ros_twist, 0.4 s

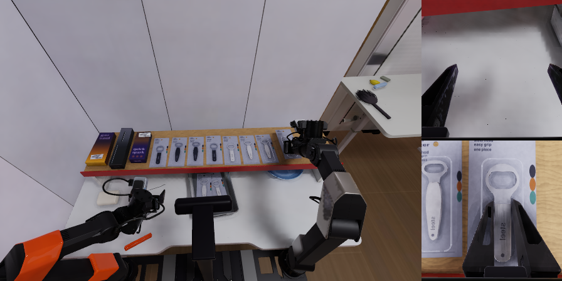R 388 -364 201, 71 -1 -70, -1 -100 1, 18. L 238 208 139, 81 -9 -58, -10 -99 0, 92. Camera -106 -14 840, 64 -2 -77, -5 -100 -1

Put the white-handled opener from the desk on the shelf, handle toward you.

right_twist: {linear: {x: 0.005, y: -0.003, z: -0.068}, angular: {x: 0.00, y: -0.01, z: 0.01}}
right_gripper: {position: 0.000}
left_twist: {linear: {x: 0.000, y: 0.000, z: 0.000}, angular: {x: 0.00, y: 0.00, z: 0.00}}
left_gripper: {position: 0.093}
